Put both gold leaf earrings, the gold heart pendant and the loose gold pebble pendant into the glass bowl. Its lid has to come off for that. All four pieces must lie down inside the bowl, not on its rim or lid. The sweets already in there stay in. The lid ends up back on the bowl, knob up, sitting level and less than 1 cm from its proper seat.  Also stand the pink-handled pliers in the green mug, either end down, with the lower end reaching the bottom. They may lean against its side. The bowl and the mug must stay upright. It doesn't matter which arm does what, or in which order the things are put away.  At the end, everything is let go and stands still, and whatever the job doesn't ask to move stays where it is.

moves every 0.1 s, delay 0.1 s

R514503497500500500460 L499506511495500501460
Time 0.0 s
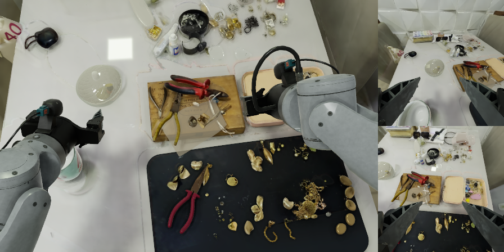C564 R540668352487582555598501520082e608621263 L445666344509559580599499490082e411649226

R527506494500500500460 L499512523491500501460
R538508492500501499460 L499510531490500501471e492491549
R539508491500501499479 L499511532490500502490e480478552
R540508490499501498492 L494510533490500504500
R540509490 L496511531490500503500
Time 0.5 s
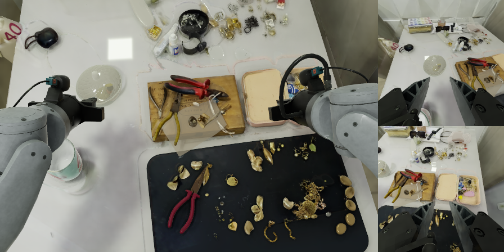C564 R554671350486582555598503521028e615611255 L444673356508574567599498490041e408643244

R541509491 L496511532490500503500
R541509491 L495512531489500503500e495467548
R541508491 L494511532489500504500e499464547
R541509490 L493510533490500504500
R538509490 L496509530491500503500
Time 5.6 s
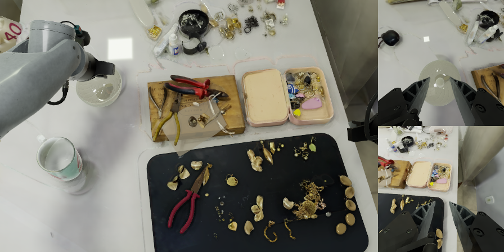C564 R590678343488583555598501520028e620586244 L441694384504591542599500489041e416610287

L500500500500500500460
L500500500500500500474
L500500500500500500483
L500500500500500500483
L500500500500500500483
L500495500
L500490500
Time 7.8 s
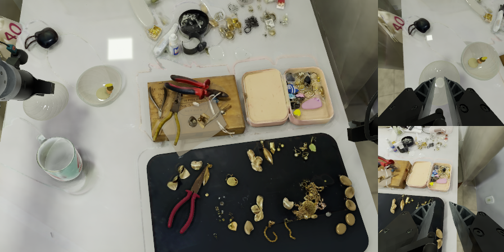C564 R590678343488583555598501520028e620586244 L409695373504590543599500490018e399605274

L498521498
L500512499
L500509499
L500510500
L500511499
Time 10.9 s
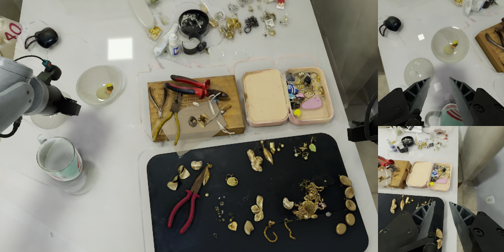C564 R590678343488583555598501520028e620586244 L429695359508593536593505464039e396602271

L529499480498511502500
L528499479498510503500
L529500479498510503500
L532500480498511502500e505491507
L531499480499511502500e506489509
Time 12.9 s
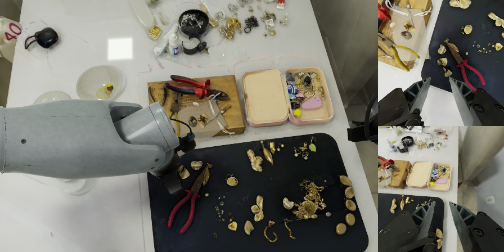C564 R590678343488583555598501520028e620586244 L491695320509599513540508409039e421591292

L531499479498511502500e538482513
L528499482500511503500
L529500481499511503500
L530499480498511503500e539489506
L531499480498510502500e542486504
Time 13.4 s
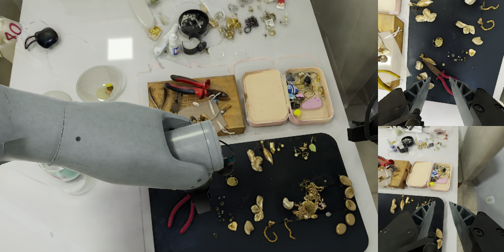C564 R590678343488583555598501520028e620586244 L507695309507600507522505403039e438587298

L528499482499511503500
L528500481499511503500
L530500481499511503500
L519500488499507501500e532486496
L517501490499506501500e533482494
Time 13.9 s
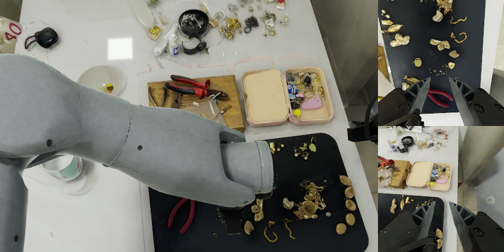C564 R590678343488583555598501520028e620586244 L521695300505600502505502400039e456584299

L514501493500508503500
L517501489499509502500
L510501495500505501500
L509502496500502501500e518493494
L509503494500502501500e519493494
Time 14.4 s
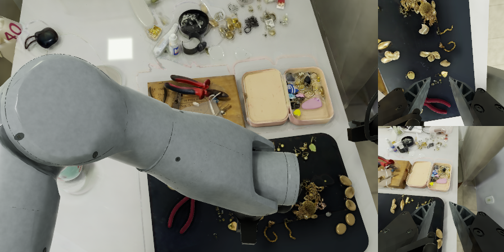C564 R590678343488583555598501520028e620586244 L528696296502600500495500400039e467581297

L507503497501503501500
L506503497
L506503497500501500500
L505503496499502500500
L505502496
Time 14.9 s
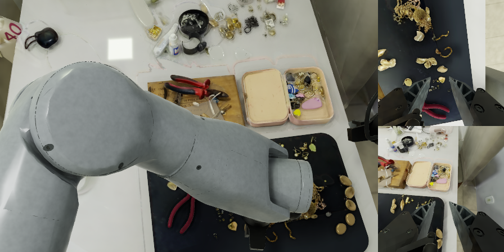C564 R590678343488583555598501520028e620586244 L531697294501600500490500400039e473580296

L505503497500501501500
L503502497
L501501499
hold
hold
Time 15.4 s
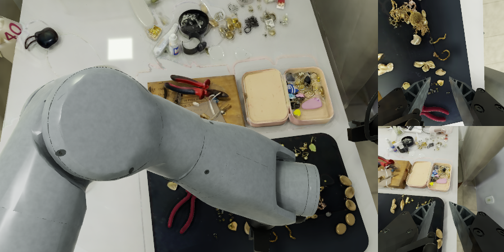C564 R590678343488583555598501520028e620586244 L532697293500600500489500401039e475582295

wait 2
L499512499500500500505
L500524497500500500505
L500526497
L500523498
L500516500
L500510500e497514502
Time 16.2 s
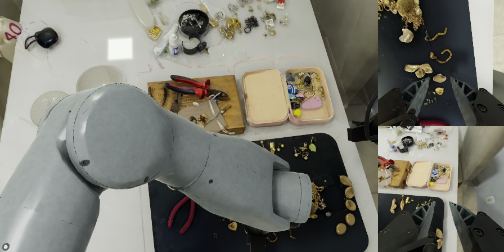C564 R590678343488583555598501520028e620586244 L532708292500600500489500401043e477589295

L501505501e495511502
L502503499
L501503499500500499495
L501503500500500499495
L501501499500500499490
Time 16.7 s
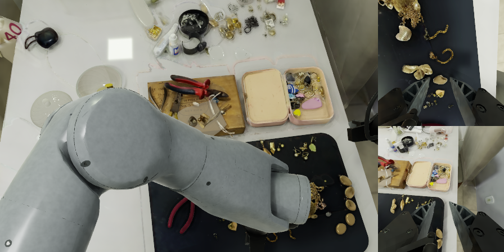C564 R590678343488583555598501520028e620586244 L532709293499600501489501401039e476591295

L500500498499500499490
L500500496499500499490
L500500496499500500490
L500500497499500500490
L500500498499500500490
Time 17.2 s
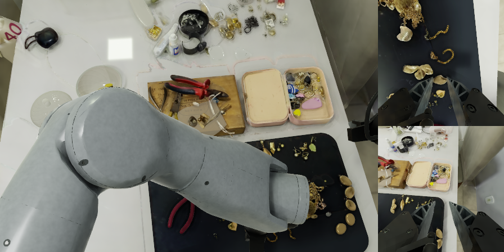C564 R590678343488583555598501520028e620586244 L532709293500600501489501401028e476591296

L500500498499500500495
L500500499500500500495
L500482499500500500495
L500465499500500500505
L502473504
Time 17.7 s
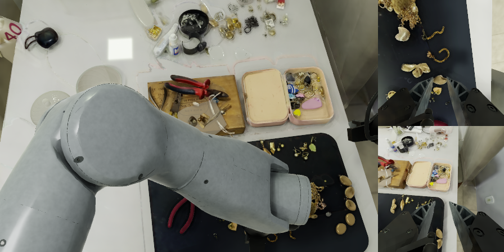C564 R590678343488583555598501520028e620586244 L532703291500600499489499401027e475589296

L501490504
L500498502
L500499502
L501499502
L501499502
L501499502
L500499502
hold
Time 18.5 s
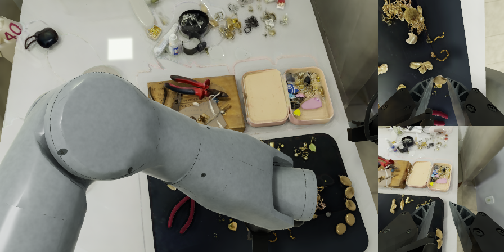C564 R590678343488583555598501520028e620586244 L532700292500600500489500401027e473585296

hold
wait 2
L491499510501496499500
L482499519501492498500
L475499524501490497500
L473499525502489497500
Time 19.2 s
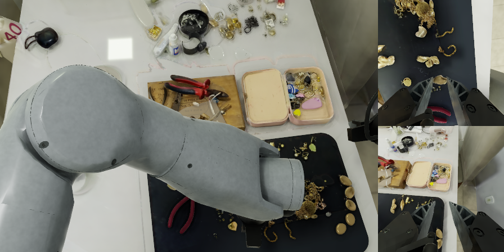C564 R590678343488583555598501520028e620586244 L527700299503600502498502400027e467584298

L473499525502488497500e476488504
L473499525501489497500e479487502
L471499527502490498500
L472499526502489498500
L473499525502489498500
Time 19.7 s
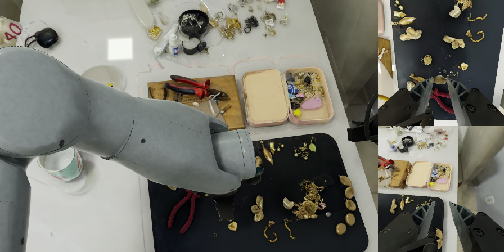C564 R590678343488583555598501520028e620586244 L513699311508599507518505402027e454580299

L473499525501489497500
L473499524501489497500
L473499525502488498500
L474499525502488498500
L473499525502489497500
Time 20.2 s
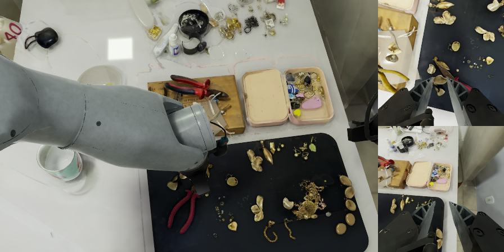C564 R590678343488583555598501520028e620586244 L500698324511599512538507408027e441579298

L473499526502489497500
L473499526501489497500
L473499526501489497500e475506496
L472499527502488497500e475507495
L475499525502488497500
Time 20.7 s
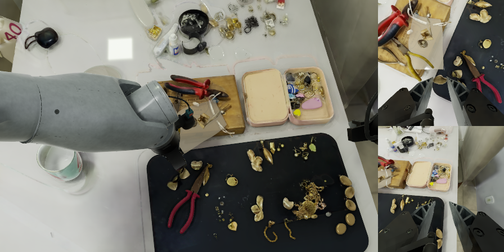C564 R590678343488583555598501520028e620586244 L486697337513598518556508417027e431580295

L476499525502489497500
L474500525502489497500
L473501524501488497500
L473500524501489497500
L473500525502489497500e484510495
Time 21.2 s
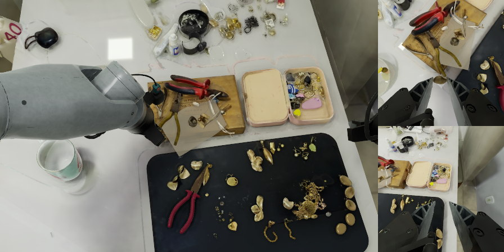C564 R590678343488583555598501520028e620586244 L474695349514596524571507430027e423582293

L473500525502488497500e485511495
L475500524501489497500
L475499525501489497500
L475499525502489497500
L475500525502489496500
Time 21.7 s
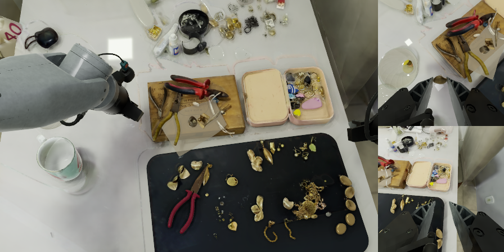C564 R590678343488583555598501520028e620586244 L460695362513594531584505446027e418586291

L475500525502489496500
L474499525502488497500
L475499525502489497500
L476504524502488497500e498518499
L477508523502487497500e500521500
